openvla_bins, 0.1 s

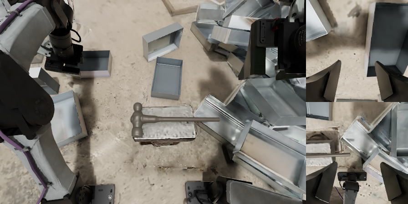R 256 -66 324, -2 -2 100, 100 1 2, 87. L -304 -134 558, -39 35 86, -5 -93 35, 68. Camera 559, 2 -44 -90

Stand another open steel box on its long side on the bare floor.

128 128 128 128 128 128 255 130 128 129 129 129 128 198
